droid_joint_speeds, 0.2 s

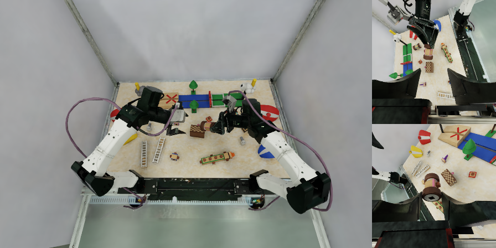R joints 21 62 54 -27 -37 8, 243 -96 239, 38 81 -45, 66 -58 -48, 51. L joints -34 74 85 -55 49 52, 209 43 323, -2 -89 -45, -96 14 -25, 75. Camera -156 12 972, 49 4 -87, 1 -100 -4

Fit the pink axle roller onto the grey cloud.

[0.06, -0.12, -0.22, 0.56, -0.35, 0.00, 0.89, 0.00, 0.00, 0.00, 0.00, 0.00, 0.00, 0.16]
